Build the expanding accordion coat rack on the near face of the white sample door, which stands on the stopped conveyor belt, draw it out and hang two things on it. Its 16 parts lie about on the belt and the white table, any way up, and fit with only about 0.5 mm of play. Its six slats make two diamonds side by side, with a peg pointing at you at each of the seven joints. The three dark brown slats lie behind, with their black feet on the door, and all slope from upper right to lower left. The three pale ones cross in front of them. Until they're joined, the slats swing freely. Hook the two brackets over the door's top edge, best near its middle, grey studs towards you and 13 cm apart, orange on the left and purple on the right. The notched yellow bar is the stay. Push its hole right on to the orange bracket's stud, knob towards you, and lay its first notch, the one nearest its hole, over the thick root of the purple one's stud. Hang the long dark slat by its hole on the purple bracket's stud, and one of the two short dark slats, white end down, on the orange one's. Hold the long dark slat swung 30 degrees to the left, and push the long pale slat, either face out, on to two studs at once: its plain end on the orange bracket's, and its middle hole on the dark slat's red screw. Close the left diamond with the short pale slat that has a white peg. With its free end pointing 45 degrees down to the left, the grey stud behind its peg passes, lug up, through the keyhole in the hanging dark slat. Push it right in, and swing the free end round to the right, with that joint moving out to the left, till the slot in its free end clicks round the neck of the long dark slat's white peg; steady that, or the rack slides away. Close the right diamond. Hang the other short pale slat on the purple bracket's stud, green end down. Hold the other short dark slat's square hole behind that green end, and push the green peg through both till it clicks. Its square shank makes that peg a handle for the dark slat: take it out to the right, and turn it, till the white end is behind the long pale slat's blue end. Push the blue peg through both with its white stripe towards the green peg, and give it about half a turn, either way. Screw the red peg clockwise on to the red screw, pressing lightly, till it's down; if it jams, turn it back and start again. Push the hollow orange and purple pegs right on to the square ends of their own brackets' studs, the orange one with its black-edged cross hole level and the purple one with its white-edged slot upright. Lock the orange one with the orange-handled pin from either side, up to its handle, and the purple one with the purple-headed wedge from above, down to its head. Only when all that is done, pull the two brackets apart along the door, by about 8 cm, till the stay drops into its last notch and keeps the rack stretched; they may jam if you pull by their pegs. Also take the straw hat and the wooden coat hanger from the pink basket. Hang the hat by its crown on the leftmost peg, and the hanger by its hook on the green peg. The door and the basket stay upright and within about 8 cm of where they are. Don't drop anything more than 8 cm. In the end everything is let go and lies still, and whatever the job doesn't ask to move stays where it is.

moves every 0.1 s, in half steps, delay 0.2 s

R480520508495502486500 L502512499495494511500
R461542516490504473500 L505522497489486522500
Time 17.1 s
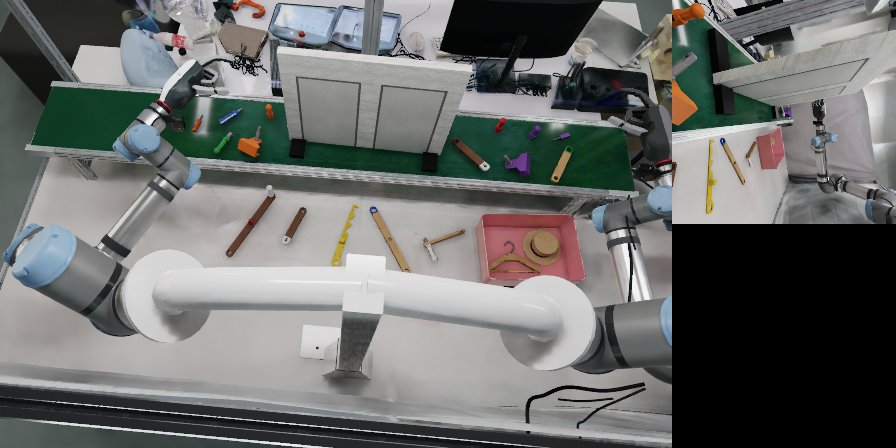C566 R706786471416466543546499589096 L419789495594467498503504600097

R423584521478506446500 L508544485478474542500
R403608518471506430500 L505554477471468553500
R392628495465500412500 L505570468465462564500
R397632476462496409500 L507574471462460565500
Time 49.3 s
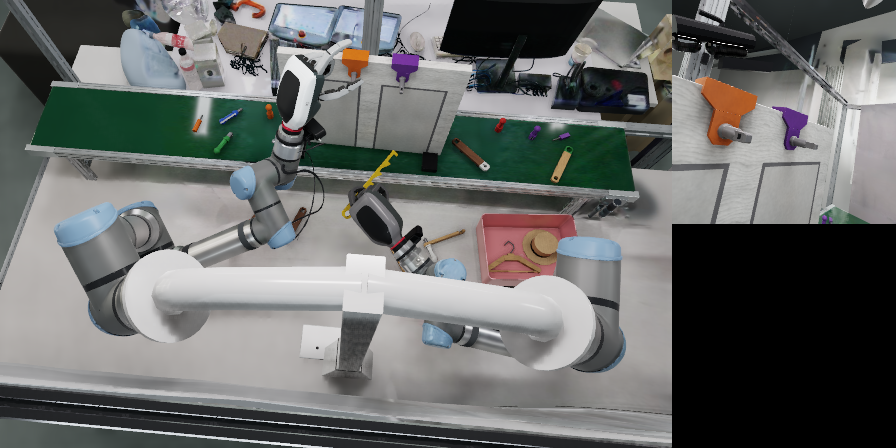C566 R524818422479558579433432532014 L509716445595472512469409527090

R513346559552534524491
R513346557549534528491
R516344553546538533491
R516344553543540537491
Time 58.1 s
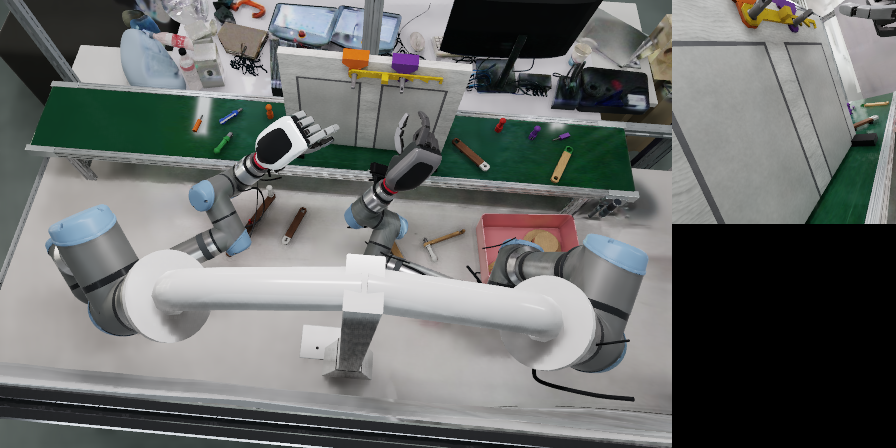C566 R556763443474429565581447475031 L498777433596527512528404493049

R576502464561440545500 L469654476525498543500
R576498464561442547500 L469652474527500543500
R576498466563442548500 L470654472526500545500
R576500466563444548500 L468656470526500545500
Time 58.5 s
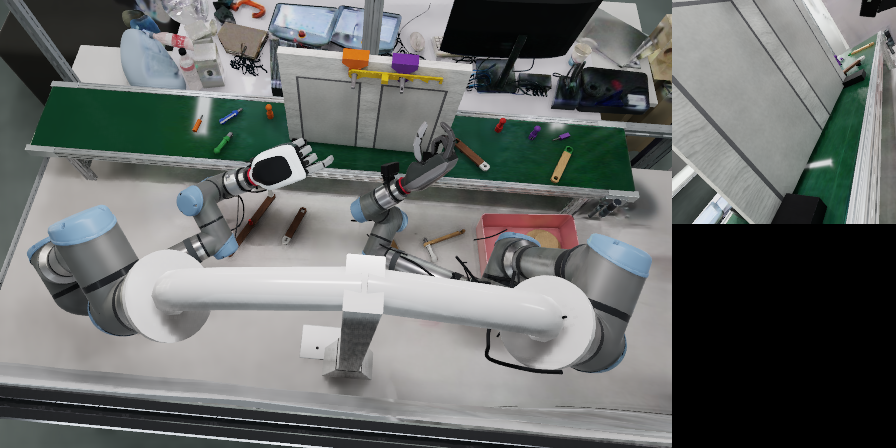C566 R569764436481405524598479495031 L492805428585549519552417479049

R575502468565444548500 L466656469524498545500
R574508472567448548500 L466652469525500543500
R574510474569450549500 L468650470525500543500
R571520480571454547500 L468650472525500541500
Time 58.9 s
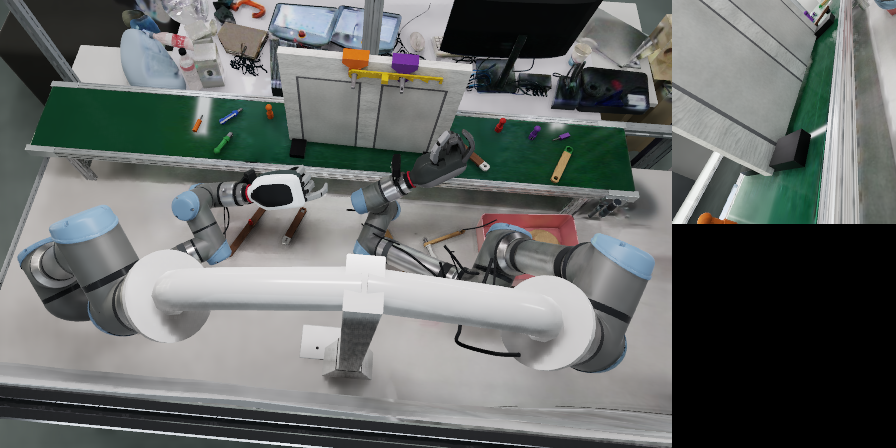C566 R583765430510402482596505527031 L487832423569567528572439468049

R568524481571456547500 L467654474523498540500
R564534488576460544500 L471652475521498540500
R565538493578464545500 L471656475523496542500
R567550503583470540500 L473652473523498542500
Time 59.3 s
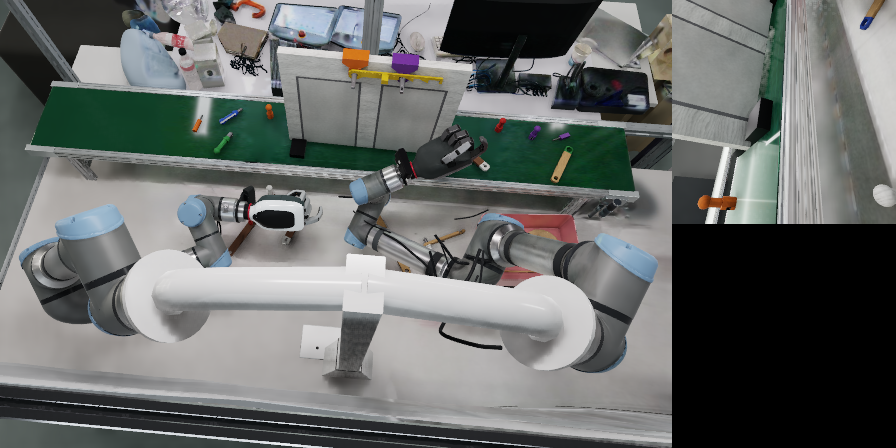C566 R596770426546426451581512557031 L481860418550577539585465461049

R570558510584472538500 L470650472525500541500
R558552514568482526500 L474618478519502533500
R546540513551486518500 L480588481516502526500
R523520507525496508500 L490542491507500514500
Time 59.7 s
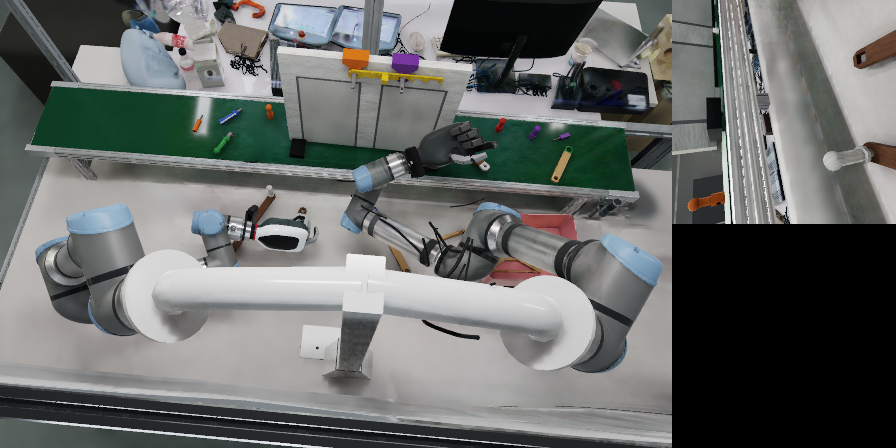C566 R608780427569470434568497573031 L476886413530581551590493458049

R509508504512498503500 L495520497503500505500
hold
L496502501
L495502503
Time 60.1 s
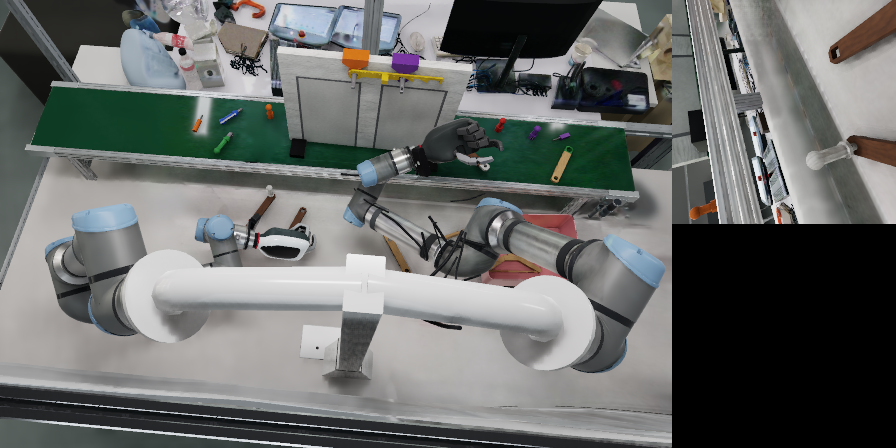C566 R611783428571479433567491574031 L476891411526581553590499457049

L495502503
hold
hold
hold
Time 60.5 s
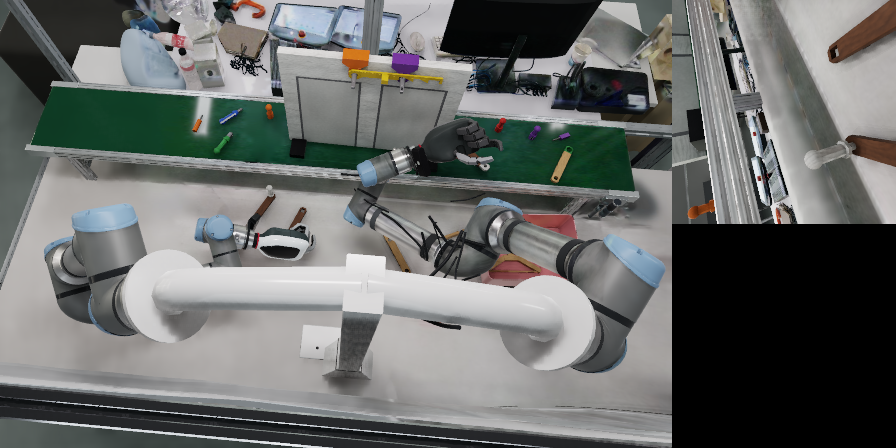C566 R611783428571479433567491574031 L475891412526581553590499457049

L495504513
L492506527
L485514554
L481516572
L478522585
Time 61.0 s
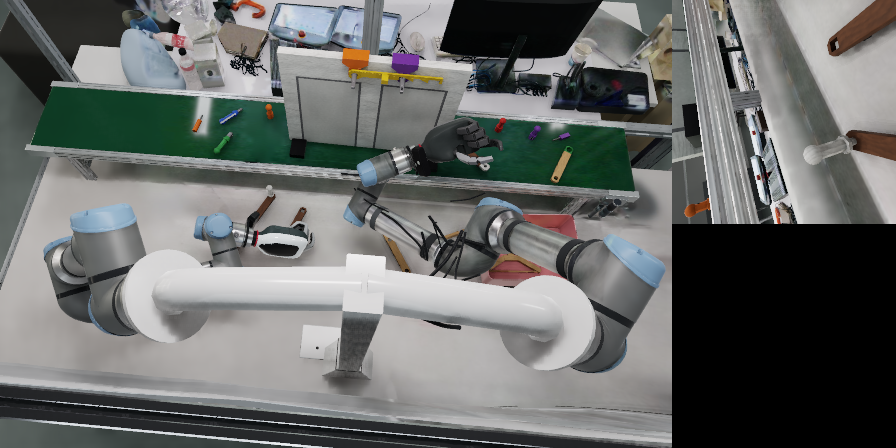C566 R611783428571479433567491574031 L474892416525581553590499457049

L478522583
L485530564
L489536547
L497534522
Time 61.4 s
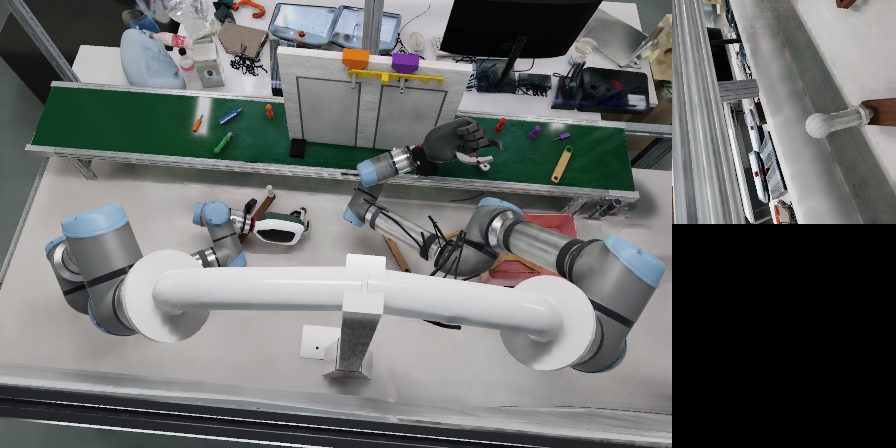C566 R611783428571479433567491574031 L470897431525581553591500458049

L501526513
L503512503
L504506499
L505500497
